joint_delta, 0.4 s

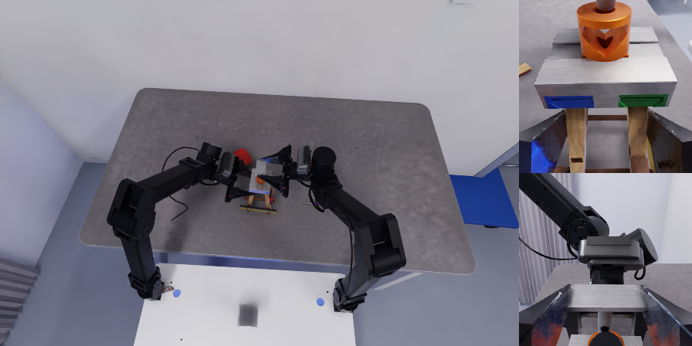R joints 18 95 55 39 -69 -3, 332 -26 246, 5 100 -1, 100 -5 0, 56. L joints -21 109 70 -16 61 53, 335 5 125, -8 -92 -39, -100 9 -1, 61. Camera -108 -41 973, 50 3 -86, 5 -100 0

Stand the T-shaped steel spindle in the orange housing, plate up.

R499508492513501495459 L499501500492489501459
